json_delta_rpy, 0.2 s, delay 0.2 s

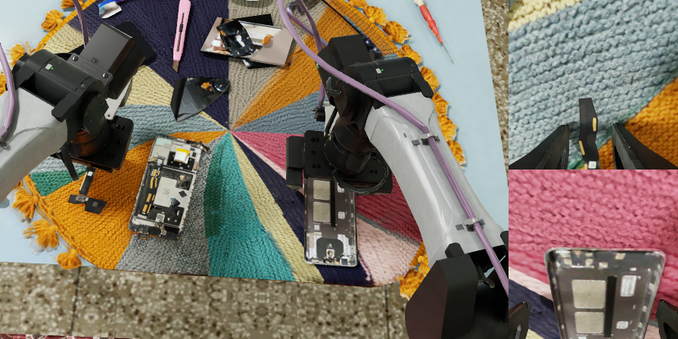R 332 -240 30, -6 2 -100, -9 -100 -1, 86. L 387 76 23, 19 -4 -98, -29 -96 -1, 28. Camera -1 -1 861, 39 -15 -91, -6 -99 14

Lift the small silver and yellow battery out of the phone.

{"right": {"position": {"x": 8.6, "y": 25.5, "z": 0.9}, "rotation": {"roll": -0.1, "pitch": -2.7, "yaw": -1.9}, "grip": 0.76}, "left": {"position": {"x": 4.1, "y": 22.1, "z": 1.0}, "rotation": {"roll": 0.4, "pitch": 0.5, "yaw": -0.5}}}
